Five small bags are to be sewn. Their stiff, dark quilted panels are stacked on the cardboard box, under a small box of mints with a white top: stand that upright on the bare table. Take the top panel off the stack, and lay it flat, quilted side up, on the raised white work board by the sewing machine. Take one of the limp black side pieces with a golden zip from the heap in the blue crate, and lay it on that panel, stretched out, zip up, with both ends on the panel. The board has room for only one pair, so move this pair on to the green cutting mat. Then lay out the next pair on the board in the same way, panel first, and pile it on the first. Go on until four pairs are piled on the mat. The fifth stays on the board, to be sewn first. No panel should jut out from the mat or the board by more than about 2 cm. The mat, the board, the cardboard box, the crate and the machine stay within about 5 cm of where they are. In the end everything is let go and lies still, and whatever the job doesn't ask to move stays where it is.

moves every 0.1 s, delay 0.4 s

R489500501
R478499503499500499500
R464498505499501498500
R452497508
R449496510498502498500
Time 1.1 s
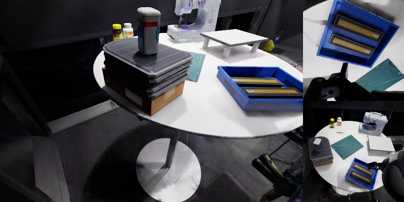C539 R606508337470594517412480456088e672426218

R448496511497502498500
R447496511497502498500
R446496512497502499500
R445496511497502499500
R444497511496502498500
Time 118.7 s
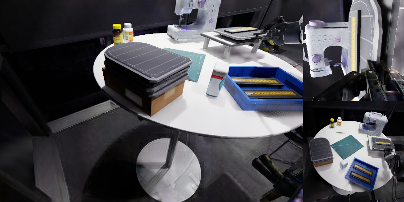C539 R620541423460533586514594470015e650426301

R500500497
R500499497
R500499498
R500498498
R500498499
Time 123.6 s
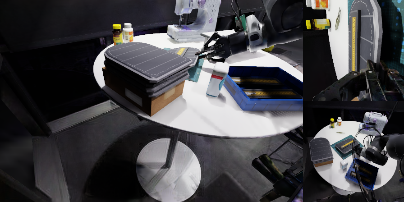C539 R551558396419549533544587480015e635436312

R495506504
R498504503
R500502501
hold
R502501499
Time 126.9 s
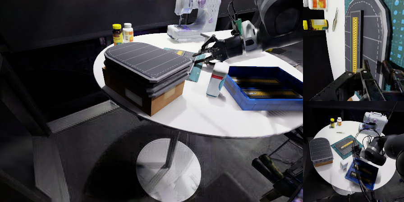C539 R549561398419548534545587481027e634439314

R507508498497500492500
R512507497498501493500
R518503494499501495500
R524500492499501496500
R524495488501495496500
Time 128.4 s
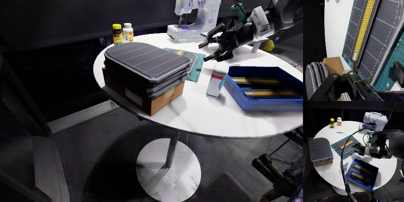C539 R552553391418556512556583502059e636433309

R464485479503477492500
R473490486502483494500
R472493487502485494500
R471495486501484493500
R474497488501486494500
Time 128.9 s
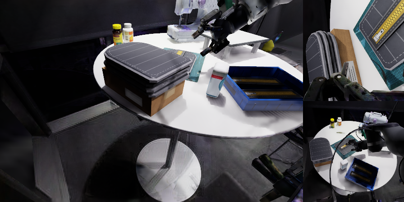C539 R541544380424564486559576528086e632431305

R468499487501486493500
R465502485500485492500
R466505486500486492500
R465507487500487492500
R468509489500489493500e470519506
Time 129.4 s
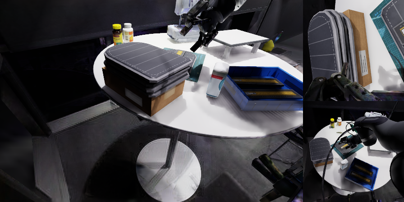C539 R530539372436572473559569542086e626431303

R472509492500491494500e471518505
R476509495500492495500
R480508497500493496500
R487508501499495498500
R489508503499496498500
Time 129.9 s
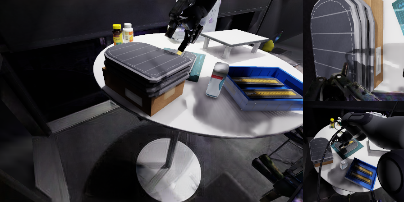C539 R518539363450579464559561553086e619434303

R491508504499497499500e484512503
R490508502499497499500e483512501
R488507500500497499500
R485506498499497500500
R485505498499497500500
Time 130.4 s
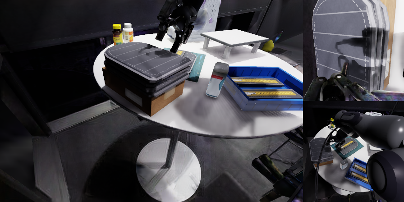C539 R512540360458582461558557558086e613436302

R489506501
R493507504
R496507505e490510504
R497507506e491510504
R496506505
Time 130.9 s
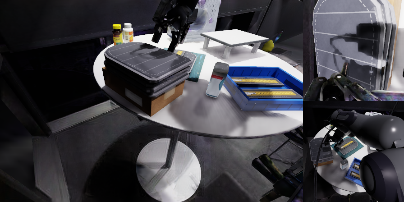C539 R510540358461584461558555560086e609437301

R494503502
R495501500
R498499500
R500498499
R501498499
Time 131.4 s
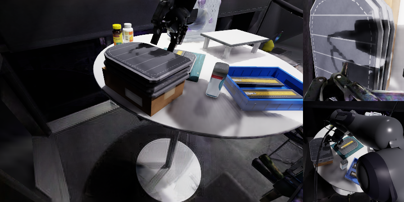C539 R509542359463584460559554560086e607439301

R501498499
R501499499
R502499499
R502499499
R502499499
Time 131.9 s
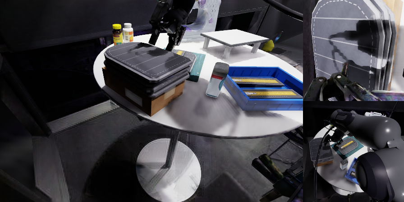C539 R508542359461583460557556560086e606440302

R501499499
R501499498
R501499498
R501499498
R502499499
R502499499
R502500499
R502500499
R502500499
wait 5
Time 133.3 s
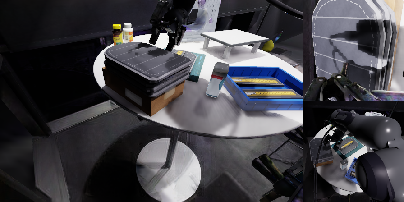C539 R508542359461583460557556560086e606440302

R500507496
R500513491
R500518492
R498520495
R496515499
R495509501e493504498
R494506503e493504498
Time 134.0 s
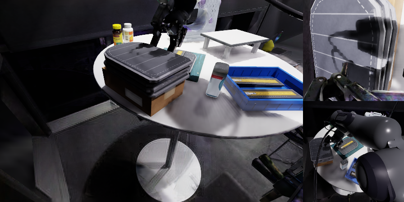C539 R509543357462583459557556560086e607440301

R494505503
R495505503
R496505503
R501505508
R506505513
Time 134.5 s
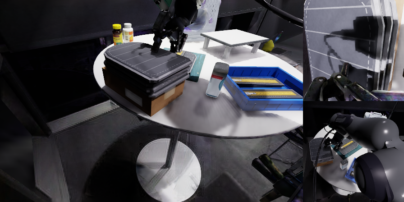C539 R510546356462583459558556559086e606440301

R510505518
R514505520
R513505519
R513505517e497506505
R512505515e496506504
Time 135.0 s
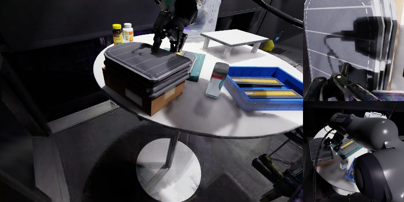C539 R510546356462583459557556560086e605440300

R511505513
R508505511
R505504508
R503504505
R501504504
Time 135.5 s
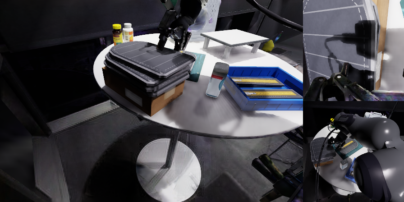C539 R514546362460583461558556560086e606440301

R499502502
R498500500
R498500500
R498501501
R498501501
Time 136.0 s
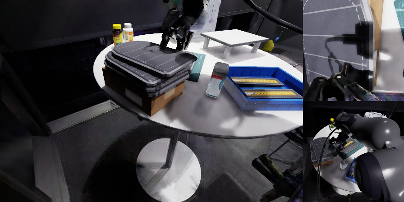C539 R516546363460583461558555560086e606440301

R498501501
R498501501
R498501501
R499501501
R499501502
R500501502
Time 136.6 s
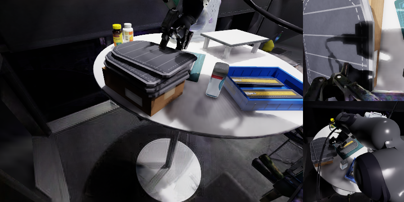C539 R515546363461583461558555560086e606440301

R500501502
hold
hold
hold
hold
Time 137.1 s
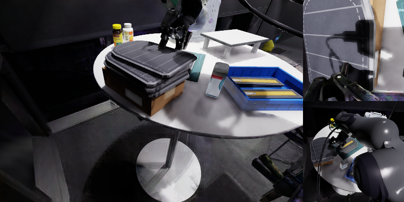C539 R515546363461583459557556560086e605441301

R501494500
R501486500
R500484500497501502500
R500482499494501504500
R500484500488500509500
R498486501483499514500
R496489504481498518500
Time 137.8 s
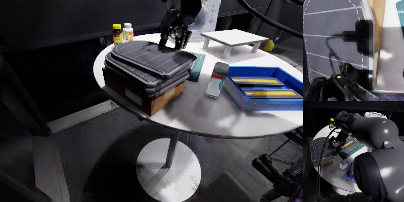C539 R515546364461583460556556561086e605441302

R494492507480498520500e507532535
R492493508480498521500e506538537
R490493507480497522500
R488492507480497522500
R488491508481497522500
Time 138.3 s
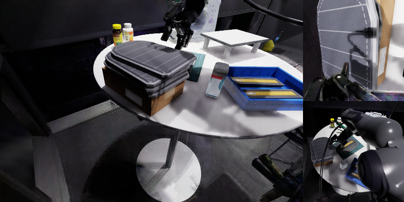C539 R516541363455572447550570552086e607445307

R488492507485498519465
R488493505488499515465
R488493504493500511468
R489491503497500508479
R491489503499501506489
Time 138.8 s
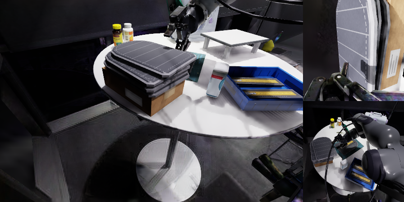C539 R516541364444545430532589532084e610458319

R493488502499501505500
R495488502499501505500
R496490502499501504500
R497492502499501504500
R499495501
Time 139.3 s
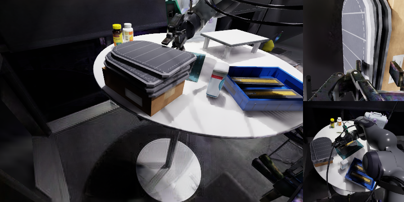C539 R514542365442536427524593526050e610466323

R500498500
hold
hold
R500501498
hold
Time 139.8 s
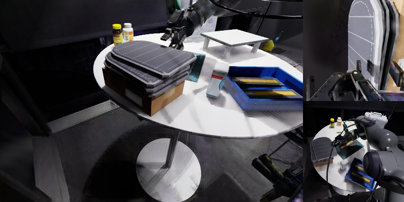C539 R513539365440533427521594525050e611466323

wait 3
R500500500500500499460
R500500500500500499460
R500500500500500499460
R500500499500500499464
R500500500500500499474
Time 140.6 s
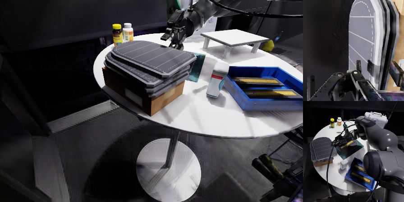C539 R512539365440532427520595525049e611466324

R500500500500500499485
R500500500500500499486
R500500500500500499486
R500500500500500499486
hold
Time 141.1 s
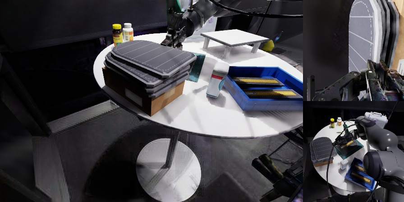C539 R512539365440532427520595525015e611466324

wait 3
R500492500
R500484500
R500478500
R501473499
R501478499
R502485499
R503493498
R503497498
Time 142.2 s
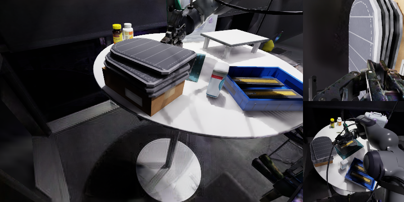C539 R512536366440532427521595525015e611465323

R503498497
R503498498
R502497499
R501497499
R501497500
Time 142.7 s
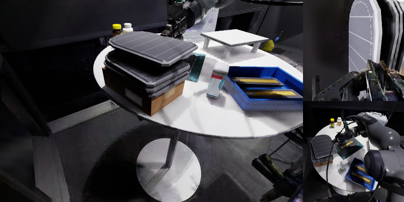C539 R512532366440533427521594525015e612463322

hold
hold
hold
hold
hold
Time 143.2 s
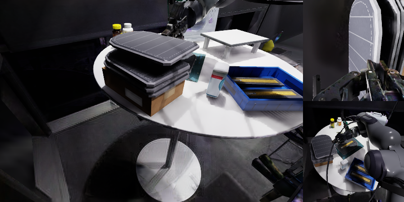C539 R512532365440533427521594525015e612462322

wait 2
R509499506500504501490
R519497512500508501490
R530494519501513501490
R537492523501517501490
R539490522502518501490
R540490520502518501490
R539492518502518501490
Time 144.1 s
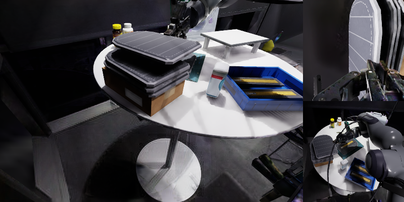C539 R516532367438532428523595523015e614460322

R537493516502518501490
R537495517502518500490
R537495517502519500490
R537495518503518500490
R538496518503519500490
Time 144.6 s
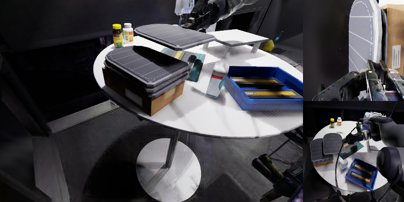C539 R531528377424532443527595517015e622449319

R538496519503519500490
R537496518502518500490
R537497518502518500490
R538497519502519500490
R535498519503518500490
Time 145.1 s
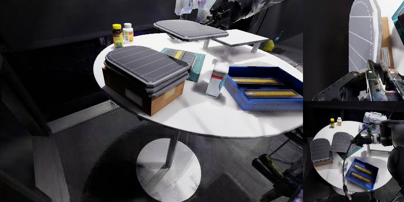C539 R547527385414532461530595511015e630439314

R536499519503518499490
R537499520503519499490
R534499519502517499490
R535499519502518499490
R537500520502519499490
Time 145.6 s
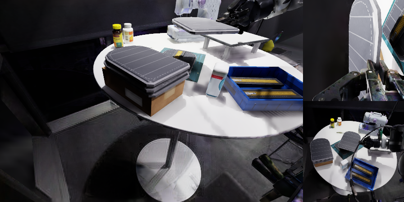C539 R563526393407532482532595504015e636433309

R532501518503517499490
R534501518503518499490
R535502520502519499490
R530502517502516498490
R532502518502517498490
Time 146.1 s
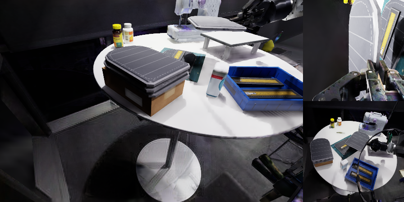C539 R578526401405532504532595496015e640429305

R534503519502519498490
R527502516502516498490
R529504516502518498490
R532505518502520498490
R535508519502523498490
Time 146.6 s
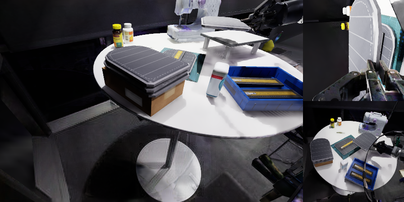C539 R591528407409532526530595489015e642426301

R537509519502524498490
R534510517502525498490
R531511516502525498490
R526512514501525497490
R521514512501524497490
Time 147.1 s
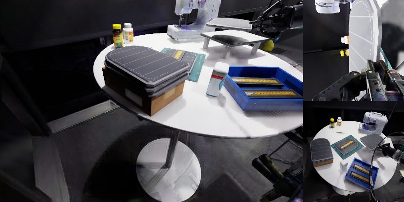C539 R605530414419532549526595481015e643425299

R513515509500523497490
R508516507500523497490
R502517505500516497490
R498517504500510497490
R497517504500505497490
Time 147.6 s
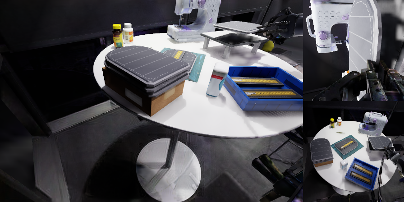C539 R618535420441531575518595474015e643424298

R497517506500503497490
R495514506500502497490
R493513507500500497490
R492512507500499497490
R491512507500499497490
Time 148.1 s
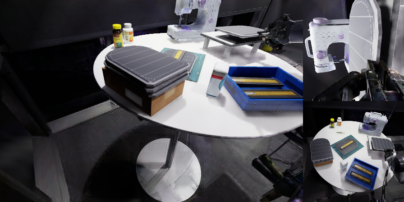C539 R622540420457531585512595471015e641425298

R491512508
R491510508
R490507509
R491505509501498498490
R491505509
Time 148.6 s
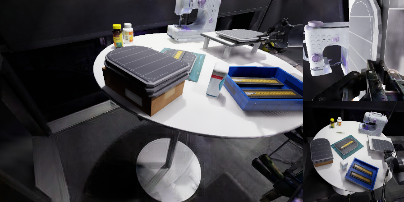C539 R622544419459533585512594470015e640426300

R491505509
R491505509
R491504509
R493504507
R496503504
R500502501
R502502499
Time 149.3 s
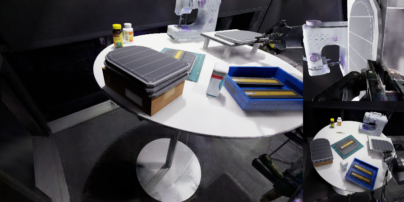C539 R622545420459533585513594470015e640426301

R502502498
R502502498
R502502498
R502502498
R502502498
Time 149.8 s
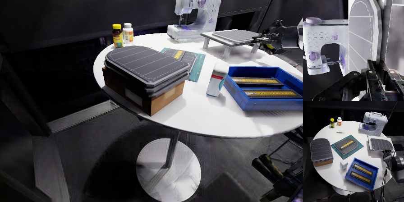C539 R620546422458533585514595471015e639428303

R502502498
R502502498
R502502498
R502502498
R502502498
R502501498
R501501498
R501501498
R501501498
R501501498500500500520
R501501498500500500520
R501500498500500500520
R498495502502500501510
R498492505
R498492505
R497492505
R498493505
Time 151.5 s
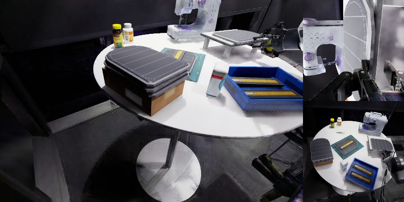C539 R621548420459535584515594469034e639428303

R498494503
R499496502
hold
hold
R504500492
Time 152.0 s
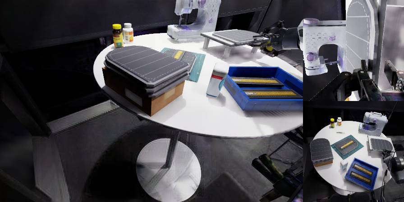C539 R620547421459533585515594470035e639428303

R508500484
R510497477500498499500
R512493471500496497500
R508490473501489493500
R504489476502483489500
R501490480503479487500
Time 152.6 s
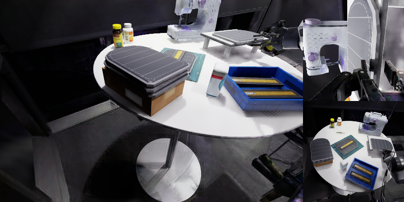C539 R621547421459533585515595471035e639427302

R499492482503478486500
R498495483503477485500
R498497484503477485500
R498497486503477484526
R498498488503477484526
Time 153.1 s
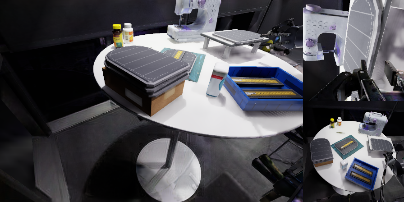C539 R624544415450536579530593476035e642424298

R498498489503477484523
R498498489503477484513
R498499489503477484500
R499499489503477484500
R498500488503477484500
